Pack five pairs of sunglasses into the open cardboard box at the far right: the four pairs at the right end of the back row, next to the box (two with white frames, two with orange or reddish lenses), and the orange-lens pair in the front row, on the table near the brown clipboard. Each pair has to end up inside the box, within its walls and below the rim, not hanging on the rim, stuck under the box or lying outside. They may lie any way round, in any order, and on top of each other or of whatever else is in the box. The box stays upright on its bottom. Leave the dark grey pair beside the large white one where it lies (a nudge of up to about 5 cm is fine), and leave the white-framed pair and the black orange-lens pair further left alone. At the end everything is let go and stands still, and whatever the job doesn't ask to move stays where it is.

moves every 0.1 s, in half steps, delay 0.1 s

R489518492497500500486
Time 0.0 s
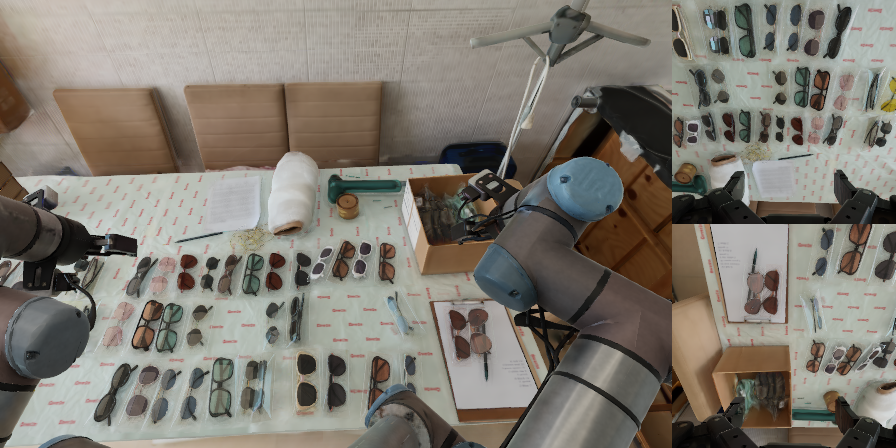C548 R569642369498587549400501496087 L389641359499588548400502495088

R479534485493502500486
R456570469486504500486
R438600456480504500490
R417634441473506500500
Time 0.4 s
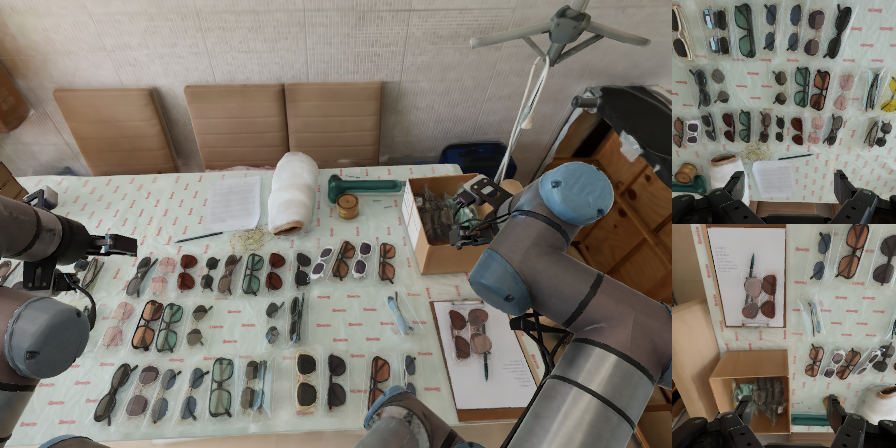C548 R567646367499589546400500496074 L389641359499588548400502495088

R402660428467508501500
R390678419464508502500
R384688415463510500500
R381692412461510499500
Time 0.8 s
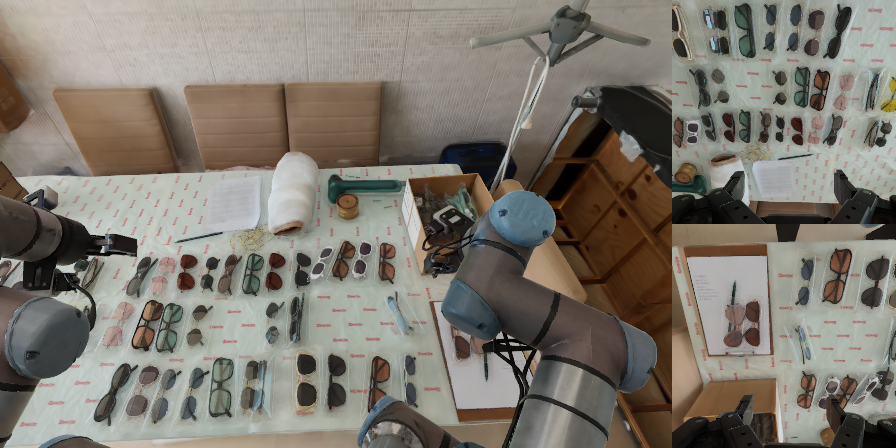C548 R556664360499594535400499499073 L389641359499588548400502495088

R380694410461510499500
R380696410461508499500
R380698410460508501500
R385700413460508501500
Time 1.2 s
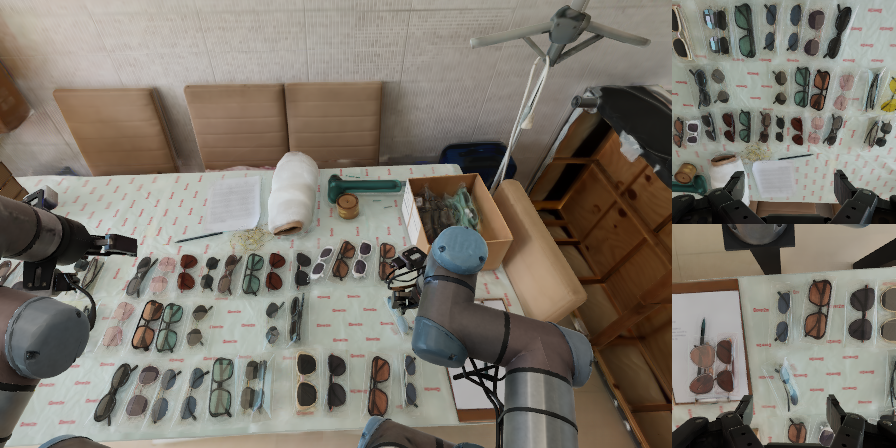C548 R543684351500598521400499503073 L389641359499588548400502495088

R392702418460510501500
R414690431468508500500
R435676446478506499500
R460642464488502499500
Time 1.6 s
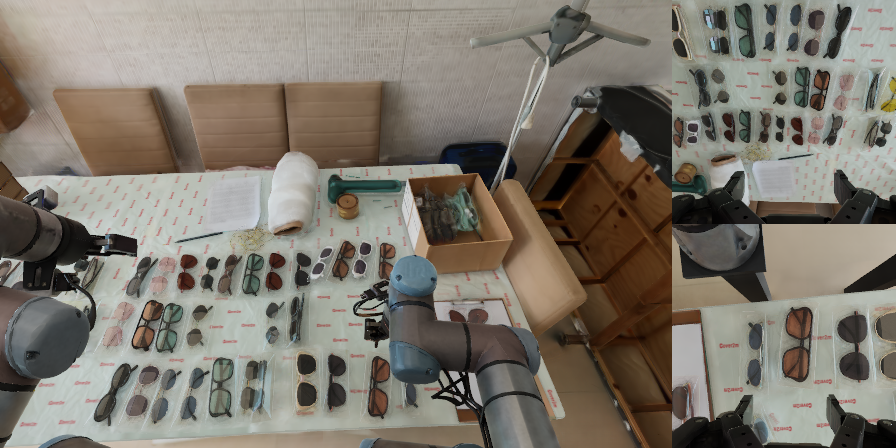C548 R529711340499600504400499507073 L389641359499588548400502495088

R475612477494500498500
R488574486
R493544493
R496524495
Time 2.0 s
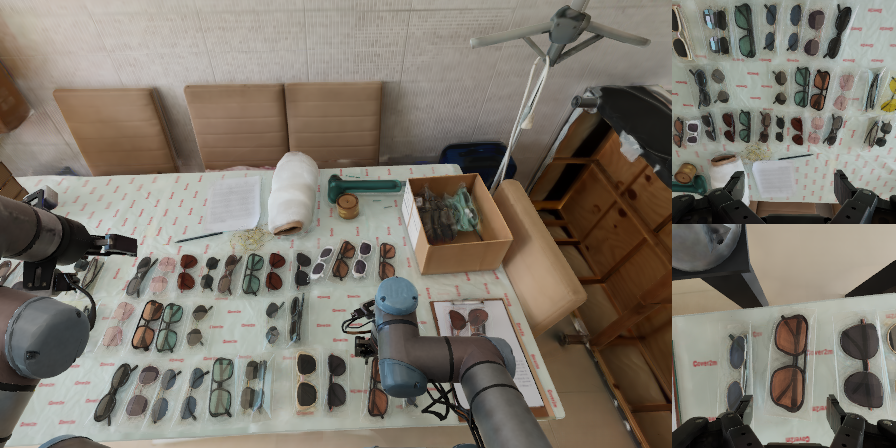C548 R525725337500600500400500508073 L389641359499588548400502495088

R498512499
R498506499
hold
hold
